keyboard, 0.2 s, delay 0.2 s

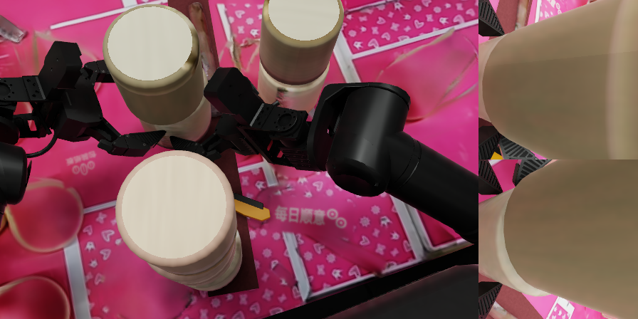R -89 738 323, -69 61 39, 49 0 87, 106. L -134 715 326, 73 60 31, 39 0 -92, 108. Camera 870, 0 95 31, 100 0 0

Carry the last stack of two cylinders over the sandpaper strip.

R> d46 f4 s16 e5 x13 L> d45 f2 s14 e6 x15
